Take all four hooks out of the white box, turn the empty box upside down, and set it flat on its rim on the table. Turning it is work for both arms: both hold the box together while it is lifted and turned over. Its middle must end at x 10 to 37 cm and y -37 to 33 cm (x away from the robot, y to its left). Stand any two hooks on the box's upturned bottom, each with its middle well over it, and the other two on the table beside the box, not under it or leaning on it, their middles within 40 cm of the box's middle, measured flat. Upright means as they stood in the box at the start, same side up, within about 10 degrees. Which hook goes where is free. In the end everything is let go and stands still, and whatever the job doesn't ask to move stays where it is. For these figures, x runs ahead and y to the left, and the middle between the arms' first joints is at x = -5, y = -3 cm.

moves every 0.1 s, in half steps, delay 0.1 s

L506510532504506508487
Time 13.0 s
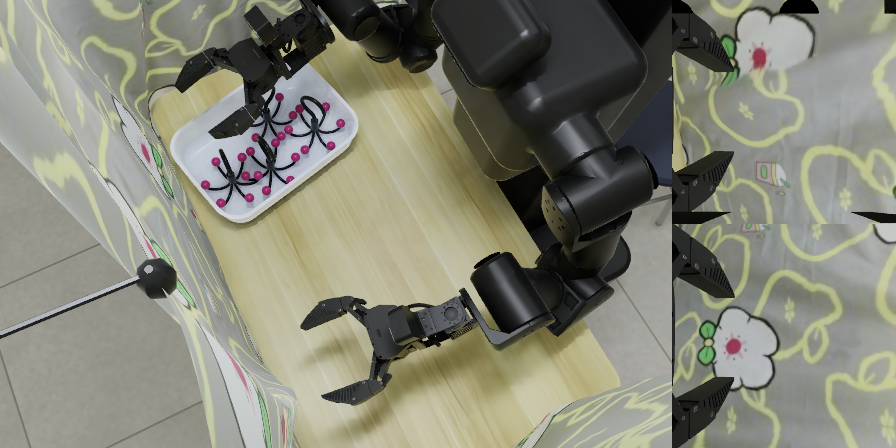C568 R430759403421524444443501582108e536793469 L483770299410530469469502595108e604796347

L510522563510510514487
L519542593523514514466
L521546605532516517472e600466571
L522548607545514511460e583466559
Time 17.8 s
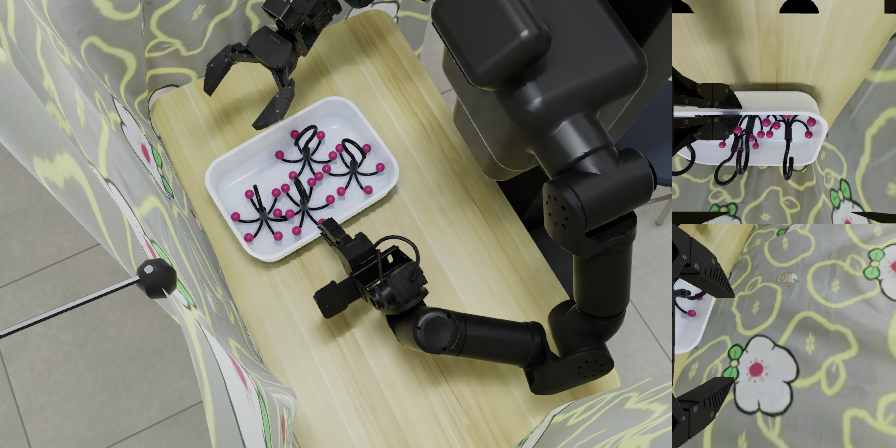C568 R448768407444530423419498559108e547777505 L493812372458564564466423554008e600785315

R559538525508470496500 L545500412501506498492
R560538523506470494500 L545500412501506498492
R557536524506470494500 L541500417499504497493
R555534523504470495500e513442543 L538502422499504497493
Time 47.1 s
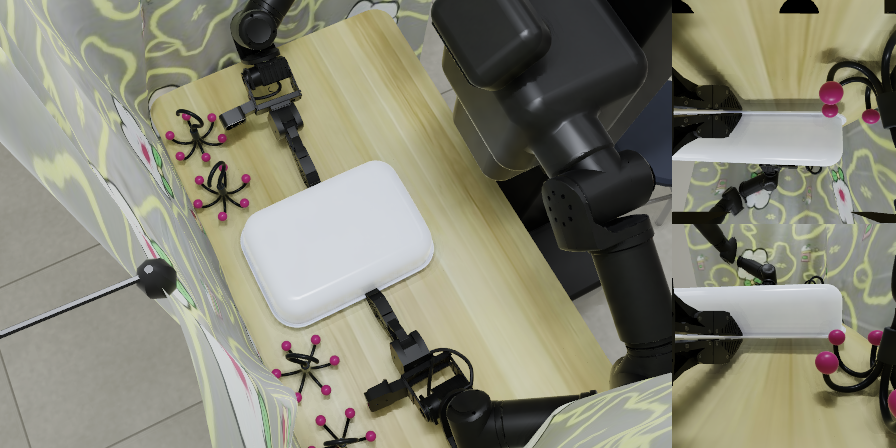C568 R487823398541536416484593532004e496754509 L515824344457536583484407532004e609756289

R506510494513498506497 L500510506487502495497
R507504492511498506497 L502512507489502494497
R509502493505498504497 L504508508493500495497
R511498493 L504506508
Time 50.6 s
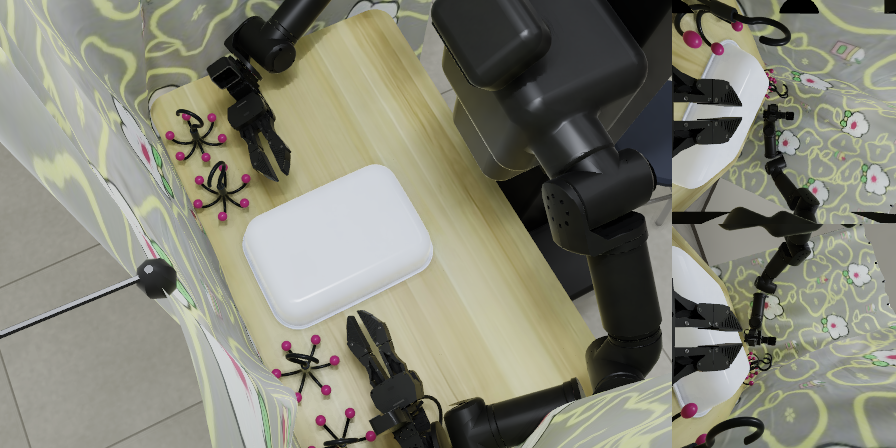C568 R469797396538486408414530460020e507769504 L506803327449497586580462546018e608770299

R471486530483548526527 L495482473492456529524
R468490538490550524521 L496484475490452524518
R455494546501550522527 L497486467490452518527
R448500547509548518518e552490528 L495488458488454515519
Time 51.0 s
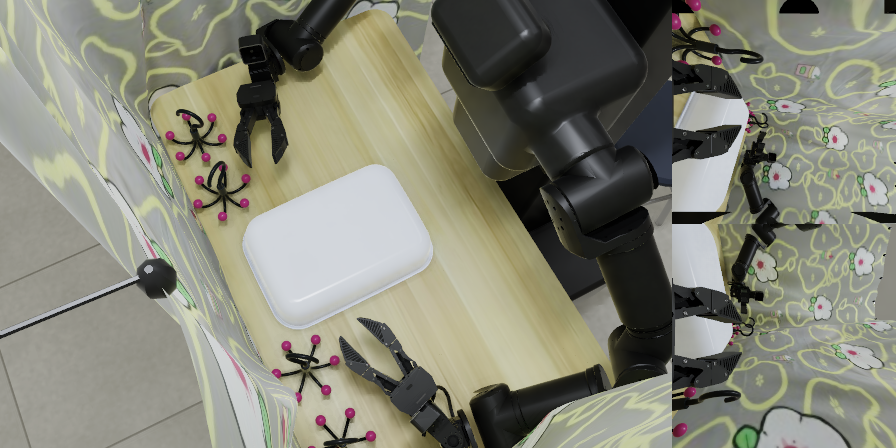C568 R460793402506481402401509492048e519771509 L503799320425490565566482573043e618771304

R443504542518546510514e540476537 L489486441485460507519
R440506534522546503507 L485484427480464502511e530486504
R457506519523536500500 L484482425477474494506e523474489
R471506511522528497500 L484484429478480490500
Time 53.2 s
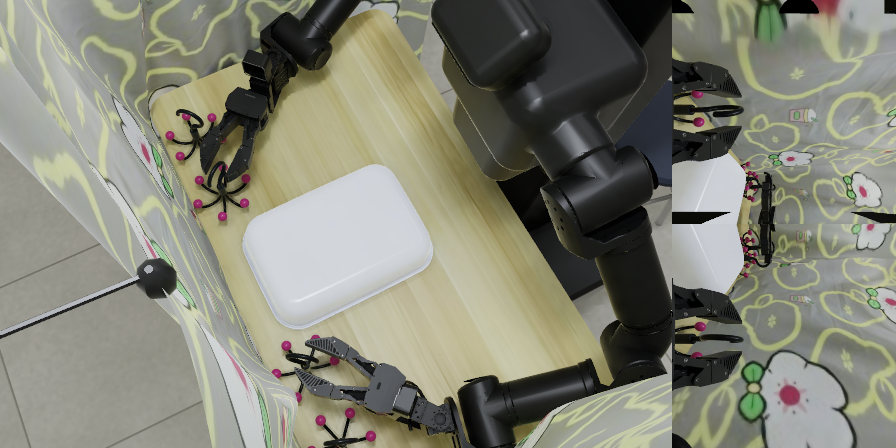C568 R439797394464500407407500536041e522771510 L481797308407500537537500593043e616774306

R492500487500500500460 L484500503500498500460
R496500494500500500460 L492498499500498500460
R498502499500500500470 L496500501500500500469
R498502499500500500490 L497498501500500500489
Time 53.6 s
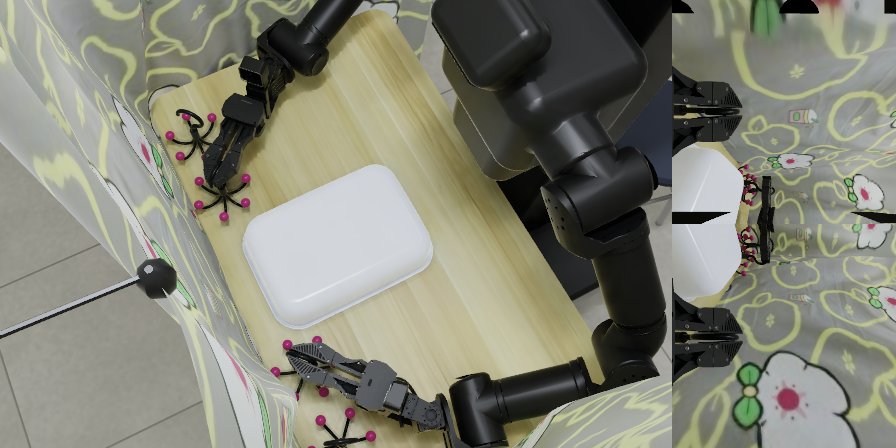C568 R437797391464500407407500536009e521772508 L478797309407500536536500593010e614775306

R498478499500500500492 L498474499500500500492
R498454499500500500492 L498450499500500500492
R500420500499500502492 L501418498499500502492
R499404502 L502404501
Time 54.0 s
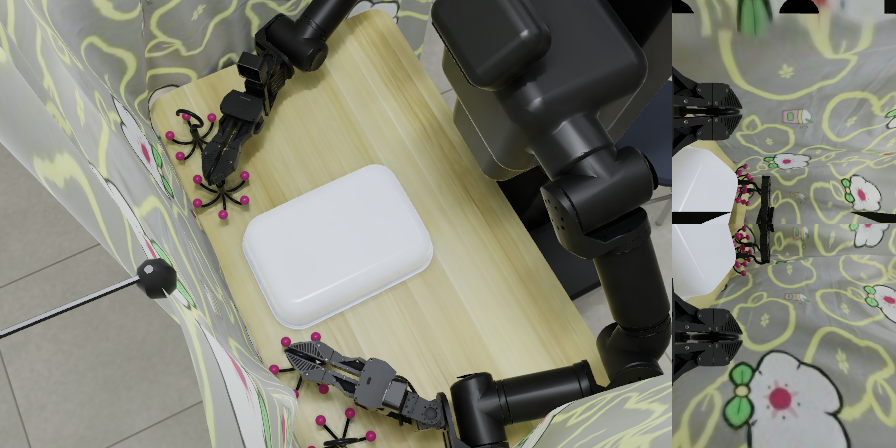C568 R437791391463500407407501537008e520770510 L478791309407500536536500593008e615772304

R502404501e491460531 L501404503e522462478
R502414501e493466525 L501412504e519468483
R502450501 L500448500
R500480500 L500478500
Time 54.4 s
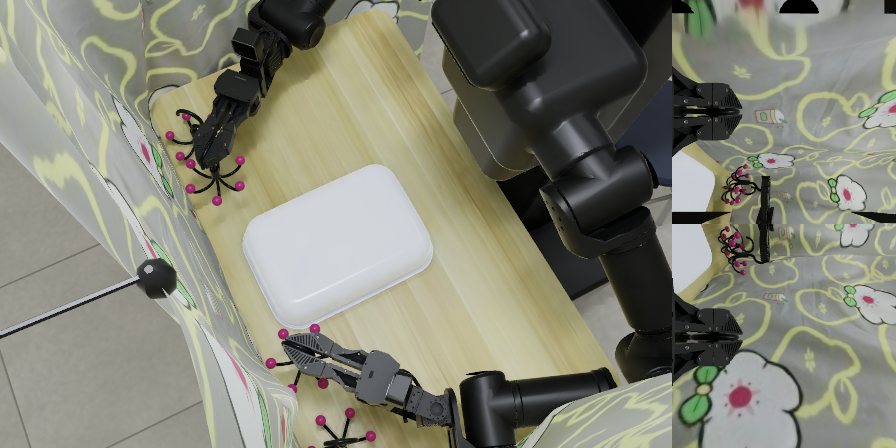C568 R437775391463500407407500537008e518762516 L478775309407500536536500593008e619765299

hold
hold
L500496500
hold
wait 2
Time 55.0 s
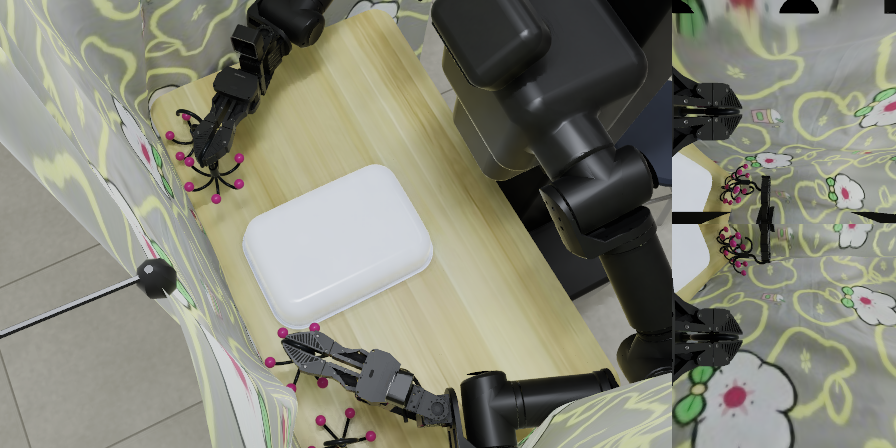C568 R437774391464500407407500536008e517762516 L478774309407500536536500593008e619765299

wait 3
R507502479500504500492 L506502508500518500492
R514504458500508500492 L510504514500534500492
R529504440498506499492 L512506513500544500492
R533502435498504499492 L516506520500552500492
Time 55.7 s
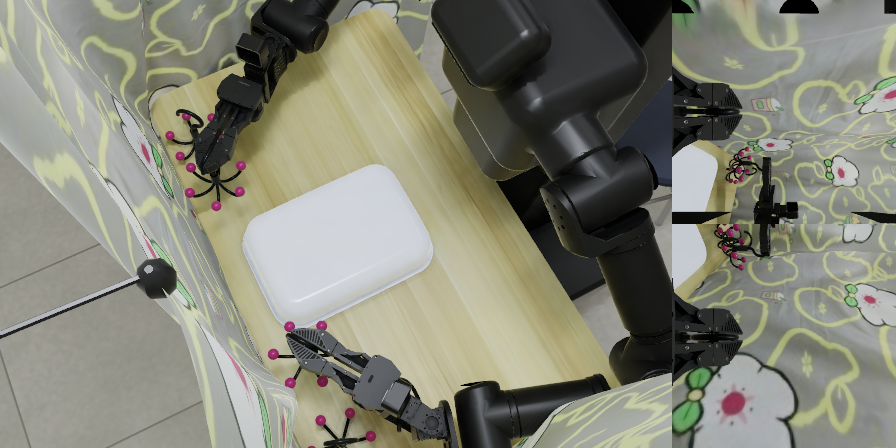C568 R438774386460500408408499540008e517764514 L480774313415500553553500585008e615765297

R541498432498498499492 L521502531500556500492
R545494431498494499492 L529498540500556500492
R549490437498486499492 L540494556500550500492
R556486443498478499492 L549490568500546500492
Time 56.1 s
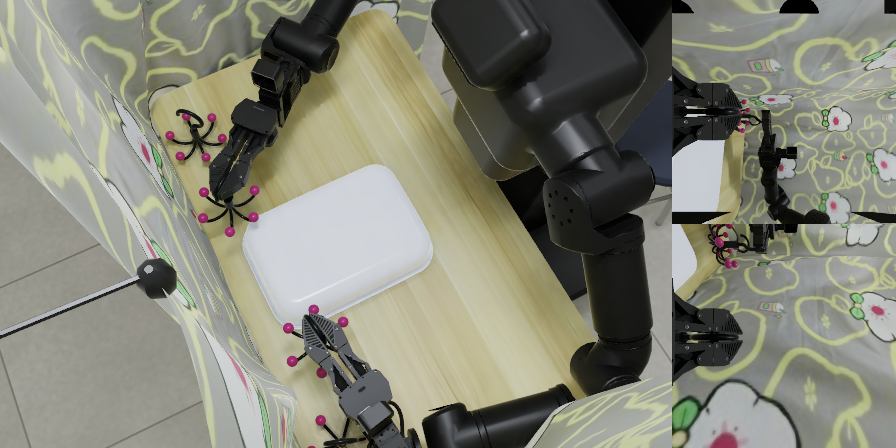C568 R446774374462500408408500538008e517770508 L487774321443500582582500557008e602767295

R558484455500470500492 L559488580500540500492
R560484461500466500492e483502488 L565484588500532500492
R558486473499464502492e484500490 L570486592500528500492e530502506
R558488480498464499492 L567488593500524500492e531504509
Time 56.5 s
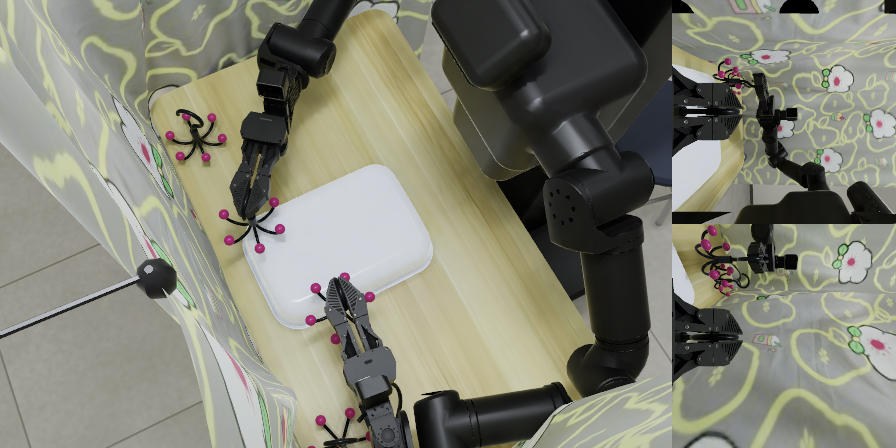C568 R459771365484500401401500516008e513771505 L499771337467500594594500533008e601767295

R558496484500466500492 L558492594500520500492
R560500485502466501492 L555498597500520500492
R555510487500470500492 L544506604500516500492
R549518487500474500492 L534512609501510498492
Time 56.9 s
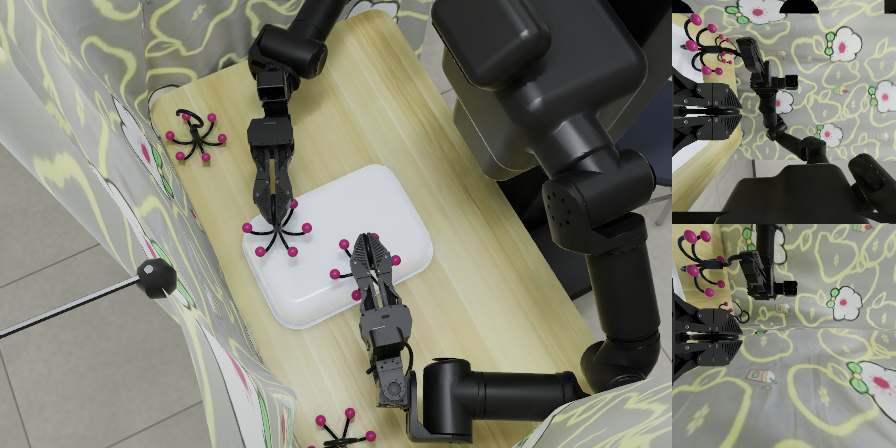C568 R472770361509500400400500491008e509771503 L510769356480500598598501520008e606768296

R538526488500478500492 L524516608503502499492
R527524490500484500492 L517520603502498501492
R513524494500490500492 L513524579502496501492
R508522496500494500492 L508526556502496501492e513528530
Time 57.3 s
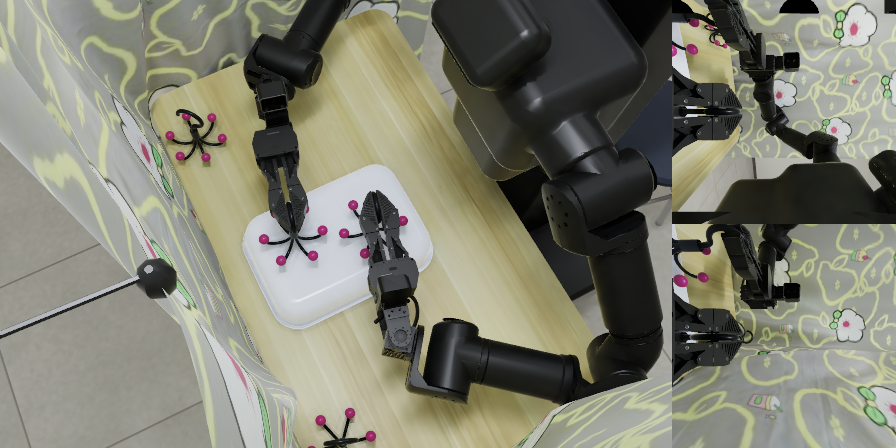C568 R480775360524500403403500476008e507772500 L514773376480500598598500520008e609771300

R501518496 L503524528e509522524
R501512496 L501516511
R501506498 L499510502
R501504498 L501506503
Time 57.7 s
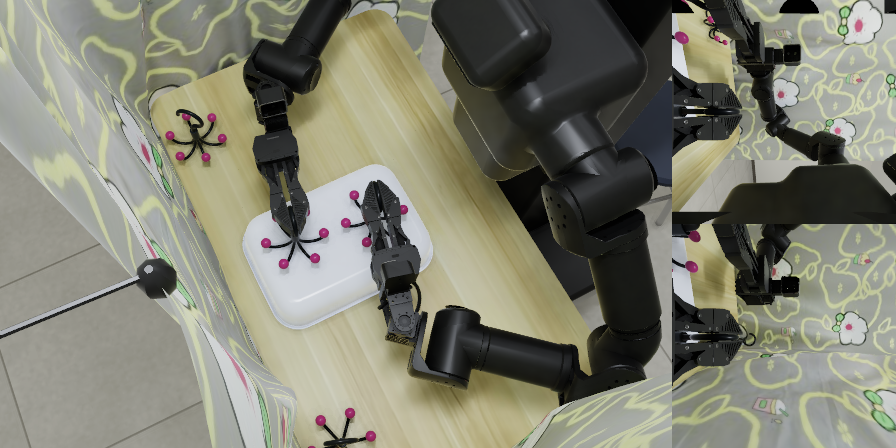C568 R480777359525500403403500475008e507773499 L514777381478500598598501522008e610774304

R501504498500500500540 L501504503501500498540
R501504498500500500540 L501506503501500498540
R501504498501500498534 L501504503500500500533
R503504499501500498516 L500504500500500500515
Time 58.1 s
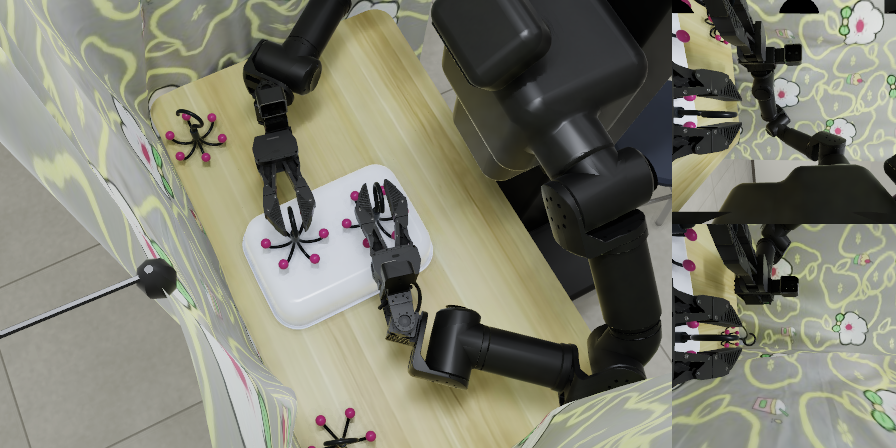C568 R480777359525500403403499475037e507773499 L515777381478500598598500522038e610774304

R503504499500500500505
hold
hold
hold
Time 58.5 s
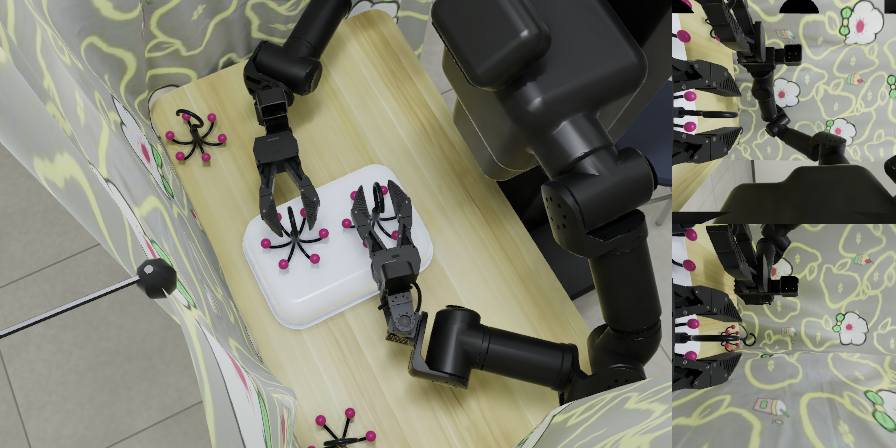C568 R480778359525500403403500475047e508773499 L515778381478500598598500522047e610774304

hold
R493498525500500500510 L506496477500500500510
R487494549500500500510 L511494451500500500510
R478492571500500500521 L513494426498498499521
R478490581500500500517 L514492418498498499516
R478494575502502501521 L514492422498498499520
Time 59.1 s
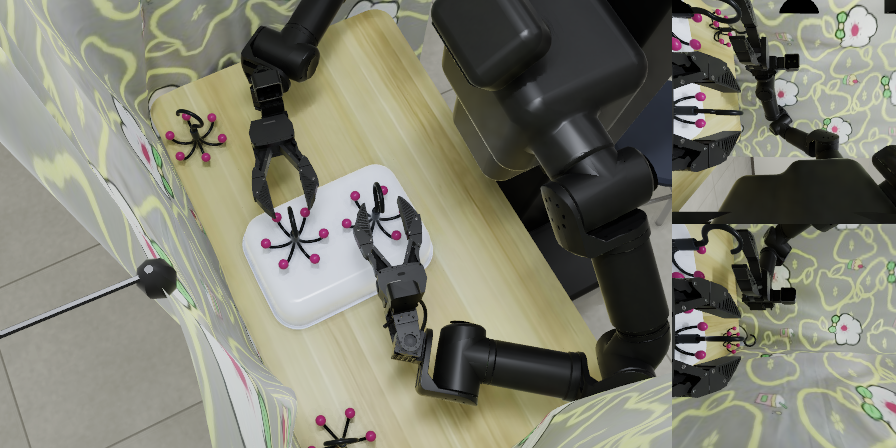C568 R478776370526499403403500474062e508769505 L517776371479499598598500521063e613771301

R482496566502500501514 L511494432498498499513
R492496535502500501509 L505498461500500500508e507494498
R494502513 L498500487e503504503
Re507506498
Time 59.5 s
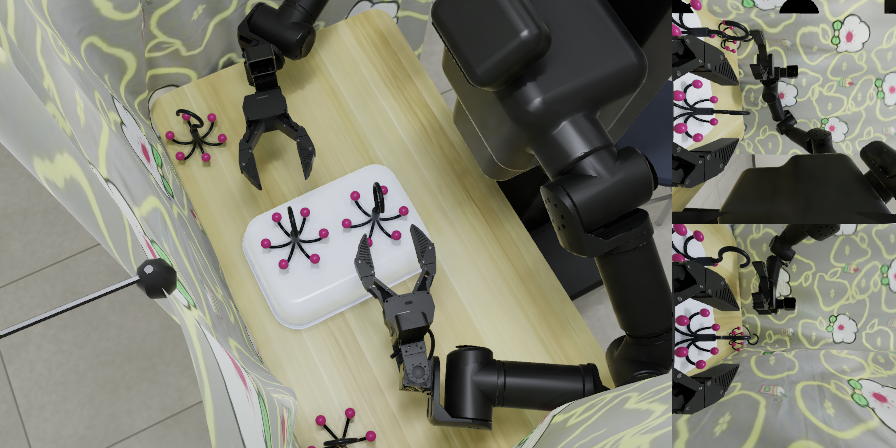C568 R475776380525500403403500475079e510762512 L519775361479500598598500521079e615766298

Re505508498
R500496500
hold
hold
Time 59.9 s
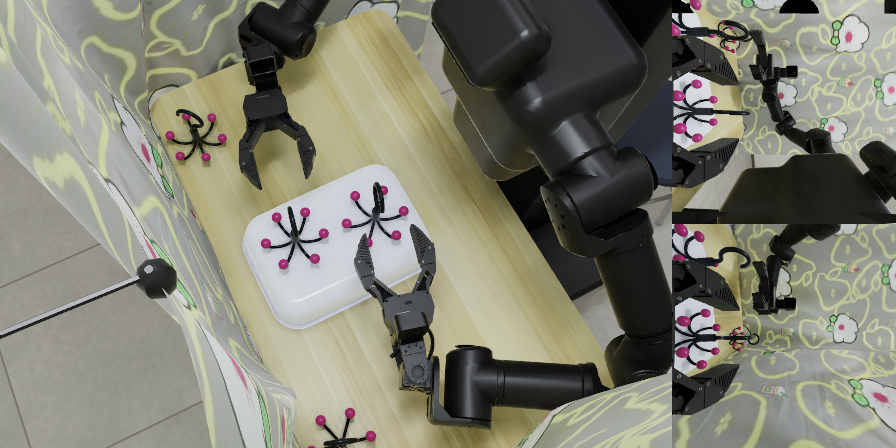C568 R475776380525500403403500475079e511763512 L519775361479499598598500521079e614767299

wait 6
R496500499488500498500 L498498495509500503500
R490498499479500495500 L494498492520500505500
R481504500472500490500 L491498490530498506500
R479500499467502491500 L491498489533500507500
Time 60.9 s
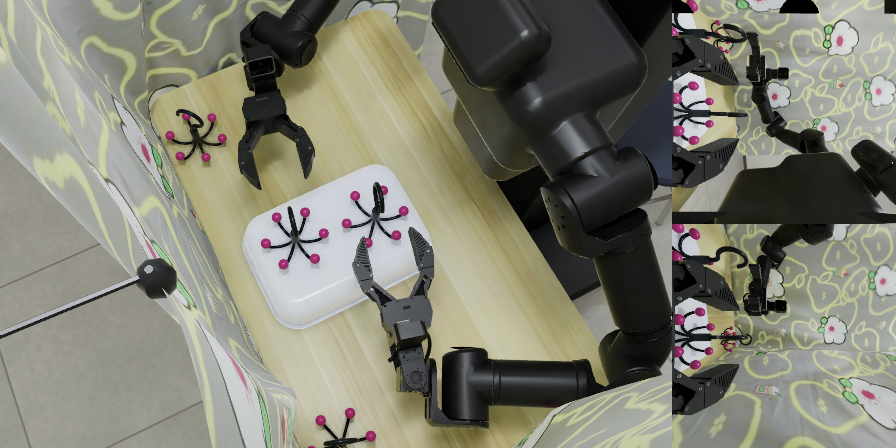C568 R474775380526490404404500474079e513768508 L518775359478490597598501522079e613771302

R480502497469502491500 L491500489532500505500
R484500499474502491500 L491500490528500505500
R486500497487502495500 L496500494516500503500
R494502498
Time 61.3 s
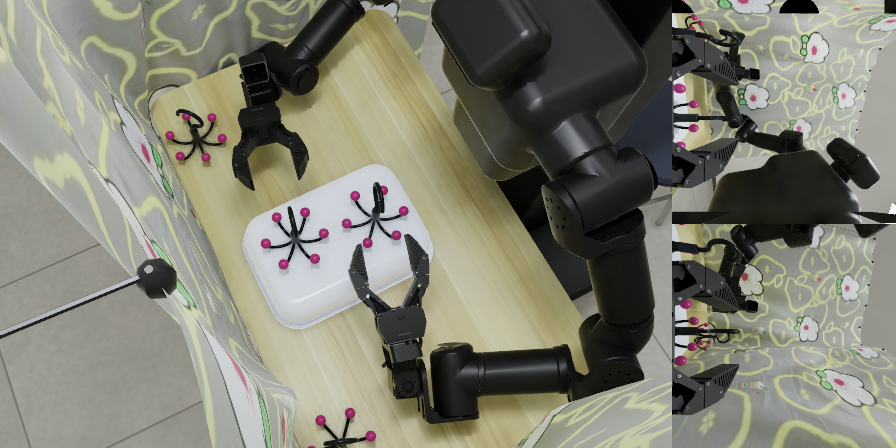C568 R471775380524470408403500474079e517778498 L517775357479470593598500522079e609779309

hold
hold
hold
hold
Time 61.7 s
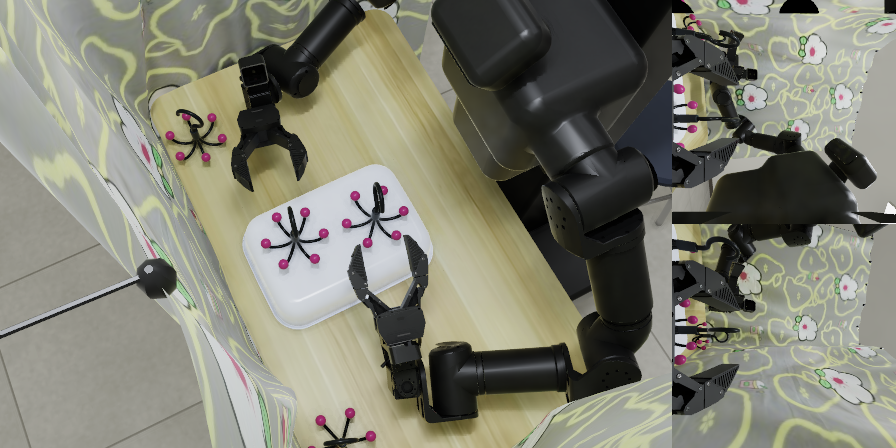C568 R471775380524469408403500474079e517779497 L517775357479469593598500522079e609780310

hold
hold
hold
hold
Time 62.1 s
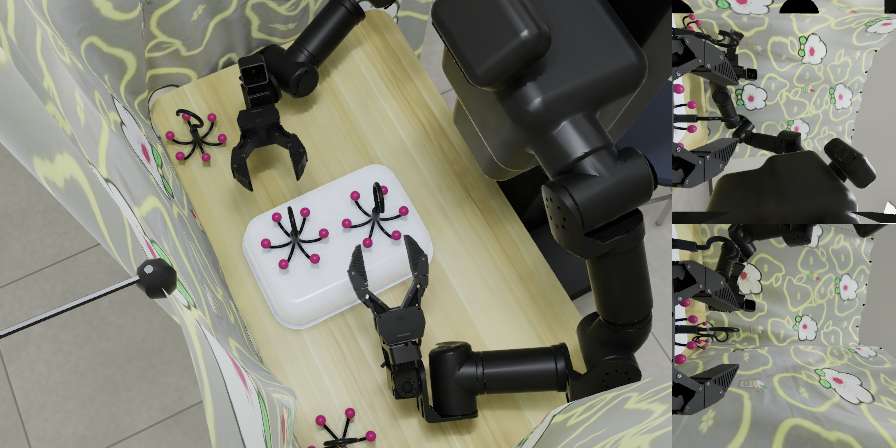C568 R470775380524469408403500475079e517779497 L517775357479469593598500522079e609780310

hold
hold
hold
hold
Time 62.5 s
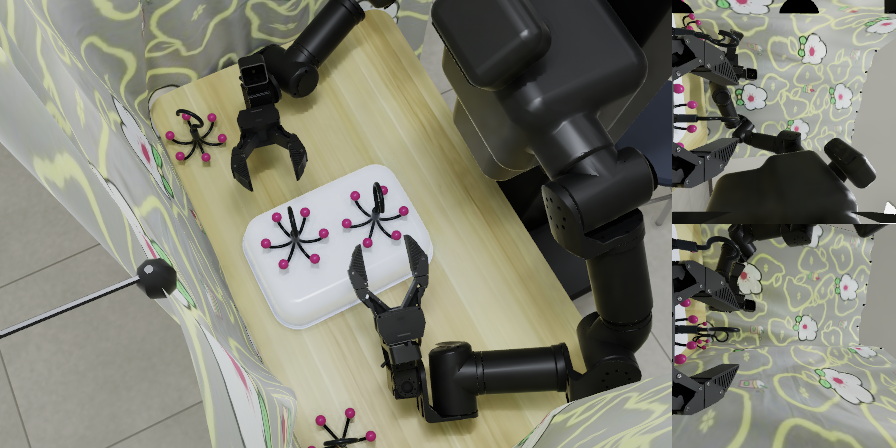C568 R470775380524469408403500475079e517779497 L517775357479469593598500522079e609780310

hold
hold
hold
hold
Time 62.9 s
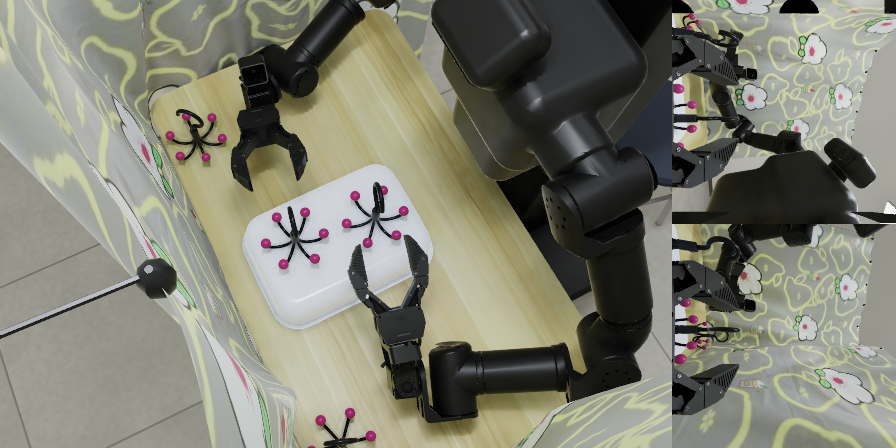C568 R470775380524469408403500475079e517779497 L517775357479469593598500522079e609780310

done
